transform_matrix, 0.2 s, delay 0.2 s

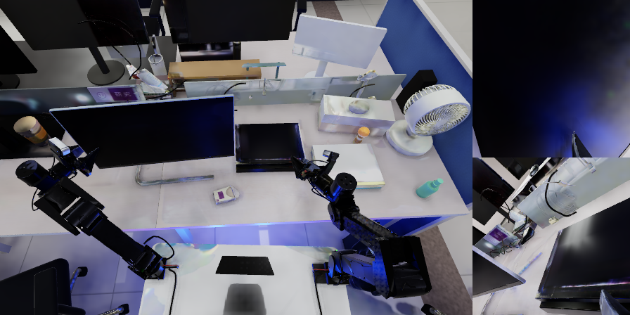R 338 -186 186, 82 57 -10, 34 -62 -71, 86. L 354 538 219, 83 -56 -3, -56 -83 2, 46. Camera -129 20 957, 52 2 -85, 3 -100 -1
right matrix: 0.462 0.342 0.818 0.338 -0.545 -0.618 0.567 -0.186 0.700 -0.708 -0.099 0.186; gripper: 0.086
left matrix: 0.031 -0.559 0.828 0.354 -0.003 -0.829 -0.559 0.538 1.000 0.015 -0.027 0.219; gripper: 0.046

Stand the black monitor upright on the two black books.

right matrix: 0.365 0.624 0.691 0.352 -0.341 -0.601 0.723 -0.124 0.866 -0.500 -0.007 0.201; gripper: 0.087
left matrix: 0.046 -0.567 0.822 0.355 0.020 -0.822 -0.569 0.535 0.999 0.043 -0.026 0.214; gripper: 0.001
